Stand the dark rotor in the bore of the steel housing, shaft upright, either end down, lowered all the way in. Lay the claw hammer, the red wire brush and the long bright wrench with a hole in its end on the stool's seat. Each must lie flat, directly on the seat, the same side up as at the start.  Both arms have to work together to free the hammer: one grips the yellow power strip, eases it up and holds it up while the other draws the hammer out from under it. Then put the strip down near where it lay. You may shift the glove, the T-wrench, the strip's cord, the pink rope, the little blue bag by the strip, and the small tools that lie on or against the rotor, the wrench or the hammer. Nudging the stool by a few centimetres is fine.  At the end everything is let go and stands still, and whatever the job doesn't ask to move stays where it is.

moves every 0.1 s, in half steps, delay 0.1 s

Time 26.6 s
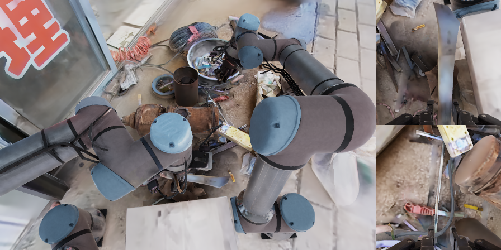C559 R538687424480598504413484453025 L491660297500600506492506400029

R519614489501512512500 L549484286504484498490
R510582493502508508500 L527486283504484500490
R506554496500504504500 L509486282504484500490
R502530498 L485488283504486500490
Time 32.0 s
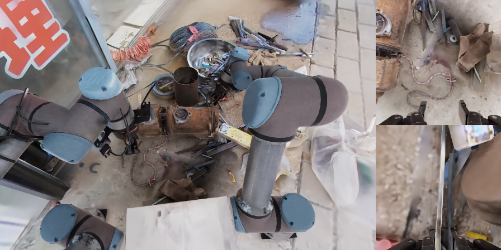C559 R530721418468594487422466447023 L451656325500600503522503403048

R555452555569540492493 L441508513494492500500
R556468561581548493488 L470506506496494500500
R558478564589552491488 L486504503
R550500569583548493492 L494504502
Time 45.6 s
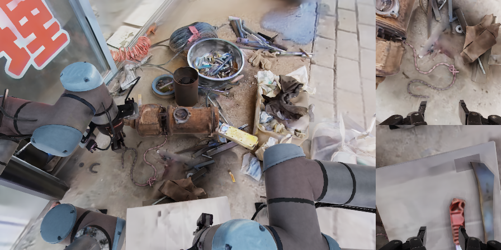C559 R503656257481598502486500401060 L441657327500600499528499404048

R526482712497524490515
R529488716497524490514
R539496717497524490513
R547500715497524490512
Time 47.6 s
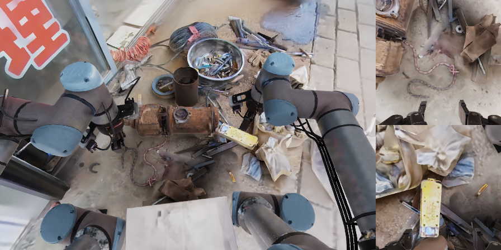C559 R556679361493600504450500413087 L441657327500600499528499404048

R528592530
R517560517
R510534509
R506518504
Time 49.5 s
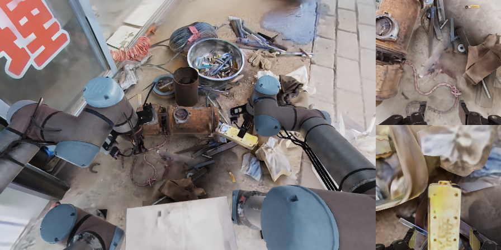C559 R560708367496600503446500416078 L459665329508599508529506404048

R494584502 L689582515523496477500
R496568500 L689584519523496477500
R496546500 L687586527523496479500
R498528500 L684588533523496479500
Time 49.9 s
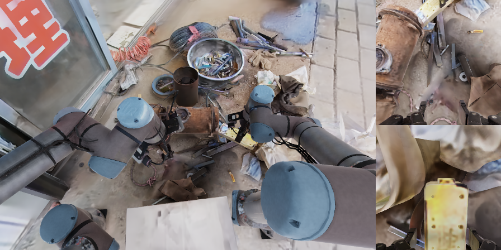C559 R560718367496600503446500416077 L482674331517597518531513406048

R498516500500500500460 L682590541521498479500
R498508500500500500460 L678592547521498481500
R498504500500500500460 L675594552519498481500
L673592560519498481500
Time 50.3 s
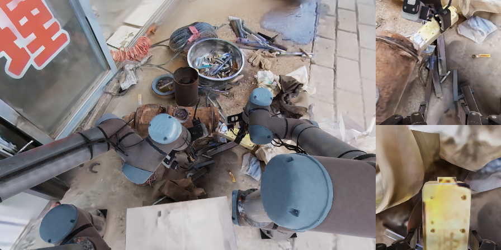C559 R560721367496600503446500416070 L504685336524593527534519408048

R500500500500500500460 L671594564519498483500
R500500500500500500460 L670594566519498483500
R504486500500500500460 L660590568515498485500
R510472501 L650586565513498489500
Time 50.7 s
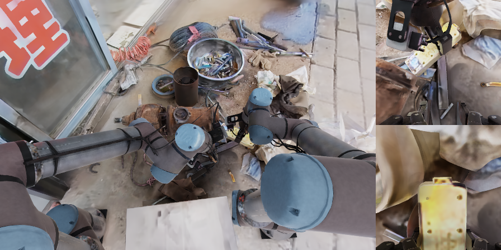C559 R560721367496600503446500416063 L524696344530589535536523410048

R514458501500502508490 L623574557508498492494
R518444503499502514490 L601562550504498494494
R516442503498504530490 L568542534502498496494
R514440503498504542490 L543526523
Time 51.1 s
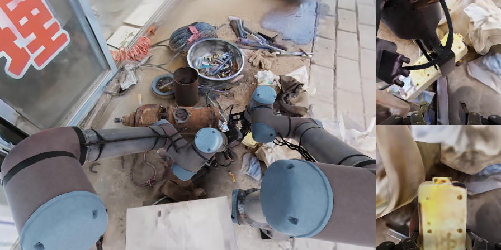C559 R561717367493600502445498416063 L540705351533586539538525411047

R510442503497506550490 L523514511
R508444502497506556490 L512506507
R508448502497506556490 L506502502
R506450504497506554490
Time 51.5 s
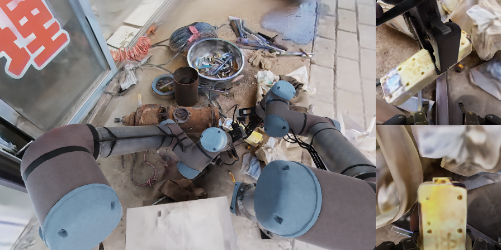C559 R562711367474597500445486418063 L544708353534586539538525411042

R506462504498504540490
R504472504500504526490
R502482504501502514490
R502490502502502506490
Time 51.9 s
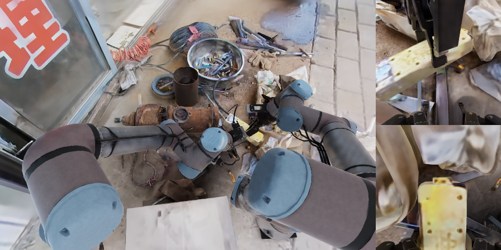C559 R563707367457590500447475419063 L544708353534585539538525411042

R502492502
R502494502
R502496502
hold
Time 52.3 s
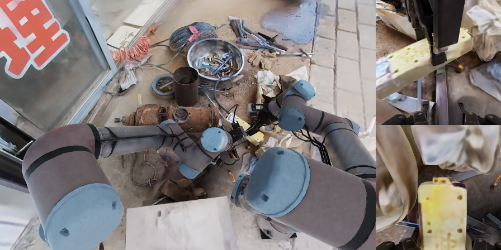C559 R563706367456590500447474419063 L544708353534585539538525411042

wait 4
L508518508
L515536517
L524558527500498502500
L532574536
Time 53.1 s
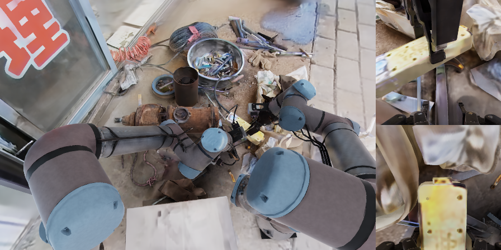C559 R563706367456590501447475419063 L545710354534586539538525411042

L534582540
L534586542500496500500
L532580540
L528572536
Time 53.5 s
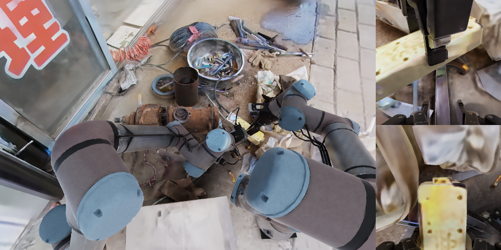C559 R563706367456590501447475419063 L548718358533586539539526411042

L522560529
L519550525
L513534517
L509522513
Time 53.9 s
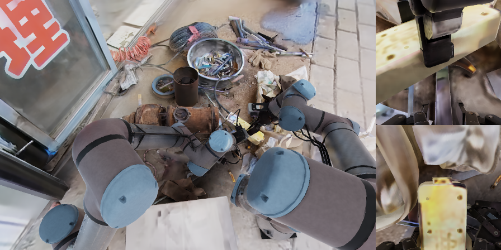C559 R563706367456590501447475419063 L551726362533586539540525412042

L506512508500500500460
L504508506500500500460
L502506504500500500460
L502504502
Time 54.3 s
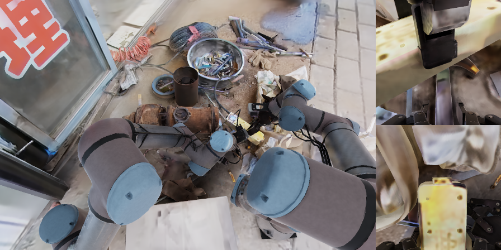C559 R563706367456590501447474419063 L552728363533586540540525412038

L502502502500500500465
L500502502500500500475
L498494492498500506475
L497488484495500512475
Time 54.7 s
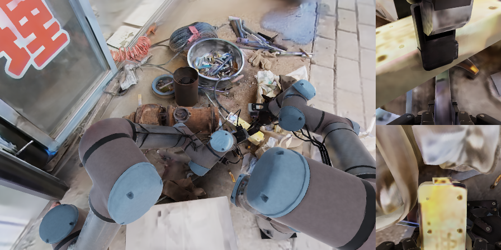C559 R563706367456590501447474419063 L552728363533586540540525412026

L494484466495500512490
L493482449495500512490
L479474441498500508490
L466468436
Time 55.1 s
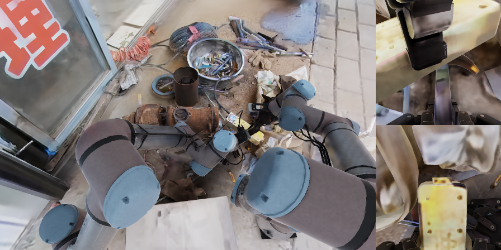C559 R563706367456590501447474419063 L551727360529588538538525411026

L444466435498500504490
L428464438498500506490
L413464441498500508490
L403466442495500510490
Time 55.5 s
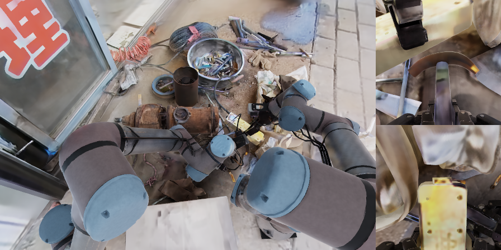C559 R563706367456590501447474419063 L546724352527589537538526411026

L405470448495500510490
L409472455495500510490
L432480470498500508490
L455486479
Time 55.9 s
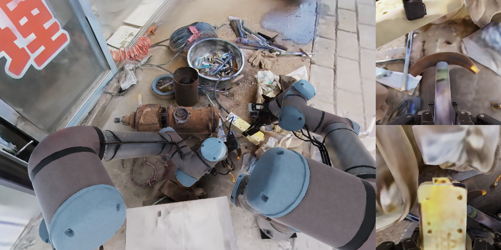C559 R563706367456590501447474419063 L535720346523591535537525410026

L475490488
L486494495
L494494498
L496496500
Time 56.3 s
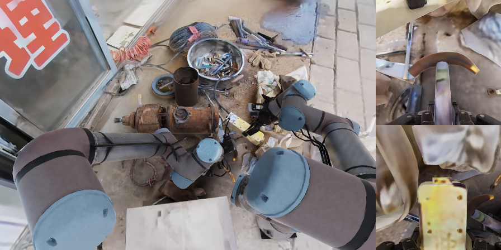C559 R563706367456590501447474419063 L530719344521591535536526410026

L498496500
hold
hold
hold
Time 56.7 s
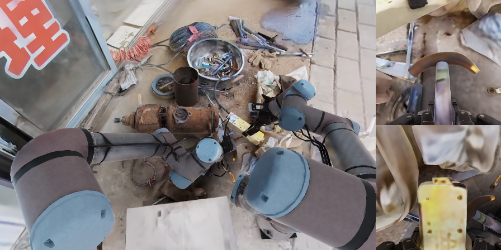C559 R563706367456590501447474419063 L530719344521591535536526410026

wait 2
R498512500501498488490 L488480493
R496524500501496476490 L477460487
R494536500502496462490 L455426475
R492546500503494452490 L438398464
R492552500505494444490 L427372454500504500490
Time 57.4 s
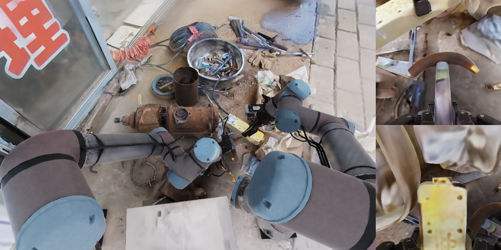C559 R563708367464593501446479418063 L527714343521591535536526410026

R492556500506494440490 L419356443498506502490
R490562501505494448490 L418342431498510504490
R486568505504496458490 L416334423498512506490
R486568507504498472490 L419328417498516508490
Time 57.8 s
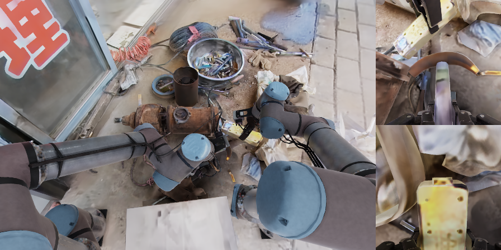C559 R562715367486599501445493417063 L518697336521592534534526410026

R486564507503498482490 L419324413497518510490
R490558503501500490490 L421322405497518510490
R492550500 L424322397497520510490
R494536498 L433334380497520510490
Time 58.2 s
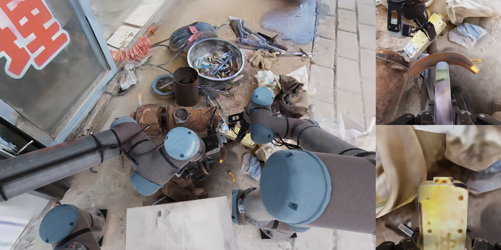C559 R560722368495600503446500416063 L509677326520593532527526407026

R496524498 L442346362497520510490
R498514498500500500514 L459370339498518508490
R498506498500500500513 L474392322500516508490
R498504498500500500513 L491420307500514508490
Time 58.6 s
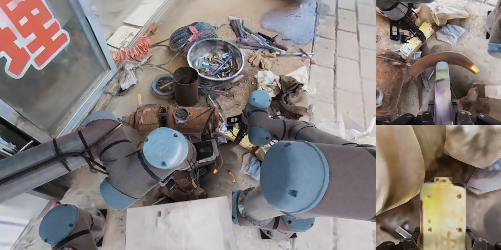C559 R560725368496600503445500416063 L502658311519594529518526405026

R498502498500500500513 L506444296500512506490
R498502498500500500509 L516464293500512506490
L522480293500510506490
R500482498 L519508315500510504490
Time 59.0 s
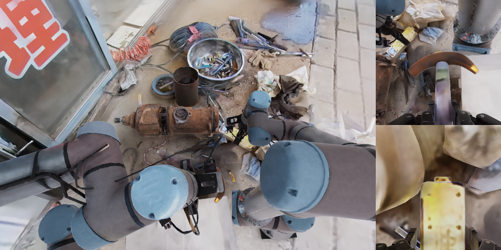C559 R560726368496600503445500416076 L502650287518594528512526404026

R500464500 L512534334500508504490
R500434500 L501560380500506502490
R502410502 L491580417
R502380502 L489586451
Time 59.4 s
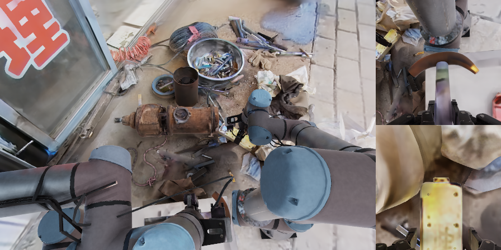C559 R560721367496600503445500416076 L504654266517595527509526404026

R502356502 L488584473
R500348502 L489578485
R500346500 L488572493
R500368500 L492562496
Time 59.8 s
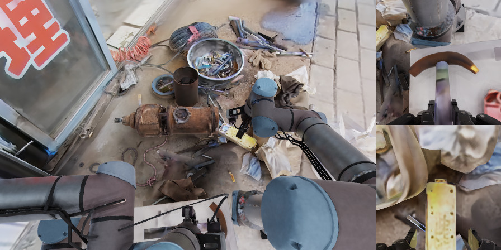C559 R560707368496600503445500416076 L502663263517595527508526404026

R500388500 L494552498
R500424500 L498538498
R500450500 L498526498
R500472500 L500516498
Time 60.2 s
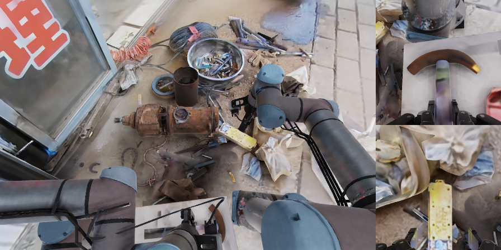C559 R560694368496600503445500416076 L501669262517595527508526404026

R502484500 L500510498
R502490500 L500506498
R502494502 L500504498
R502496502
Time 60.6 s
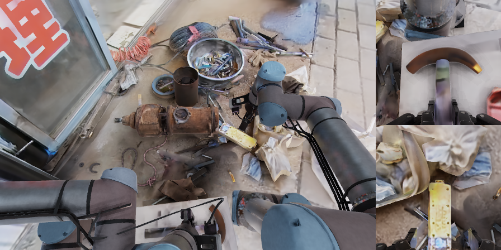C559 R560691368496600503445500416076 L501670262517595527508526404026

hold
hold
hold
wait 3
L500498500500500500519
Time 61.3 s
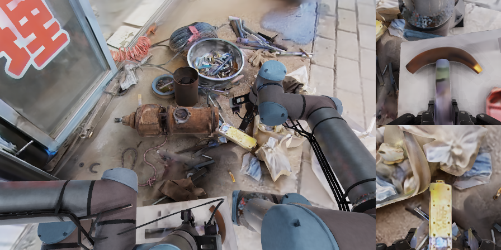C559 R560691368496600503445500416076 L501670262517595527508526404026

L500498500500500500519
L500498500500500500519
L500498500500500500519
L500498500500500500519
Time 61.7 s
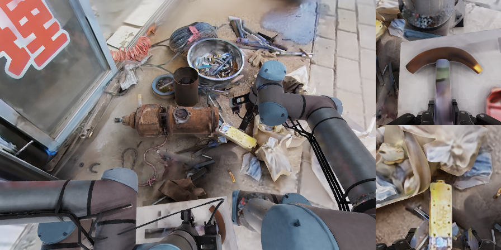C559 R560691368496600503445500416076 L501670262517595527508526404032

L500498500500500500505
L500476500
L500454500498500502500
L500412504488500507500
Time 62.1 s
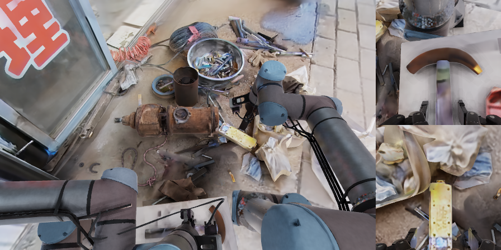C559 R560691368496600503445500416076 L501669262517595527508526404045

L498378508479502515500
L497352516467502522500
L495336520456504529500
L493352518456504527500
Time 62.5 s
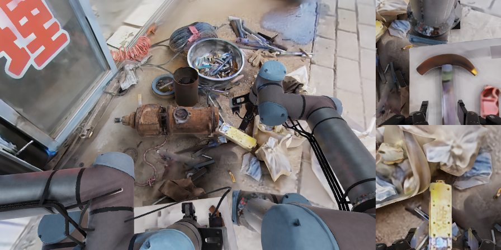C559 R560691368496600503445500416076 L501656263512597520506519402044

L493372516460504526500
L495412512471502518500
L498446508481500511500
L500472506490500505500
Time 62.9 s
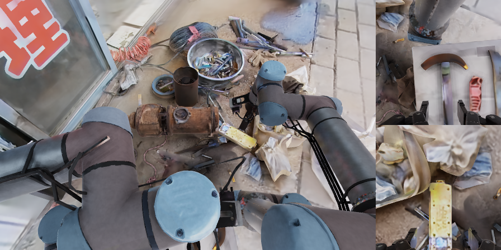C559 R560691368496600503445500416076 L501641265502600503503503400044

L500486504494500504500
L500494502
hold
hold
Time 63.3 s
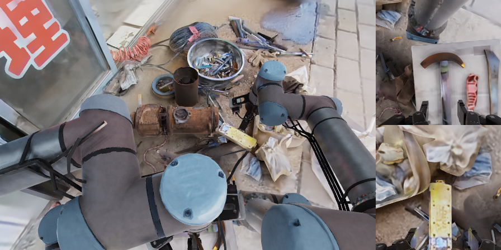C559 R560691368496600503445500416076 L500638265500600500503500400044

hold
hold
hold
hold
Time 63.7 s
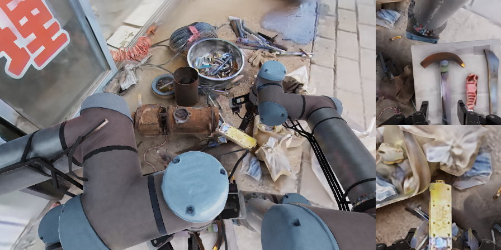C559 R560691368496600503445500416076 L500638265499600499503499400044

hold
hold
hold
hold
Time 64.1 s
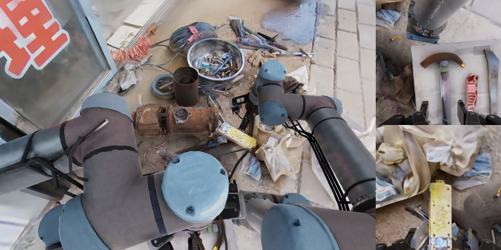C559 R560691368496600503445500416076 L501638265499600499503499400044

hold
hold
hold
hold
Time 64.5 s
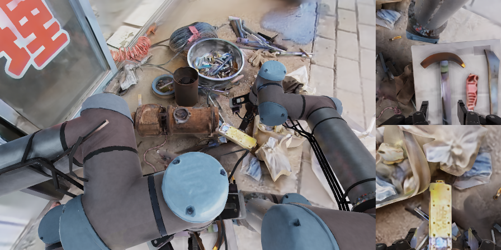C559 R560691368496600503445500416076 L501638265499600500503500400044

hold
hold
hold
hold
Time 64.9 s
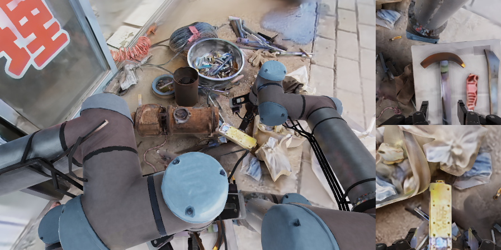C559 R560691368496600503445500416076 L501638265499600500503500400044

done
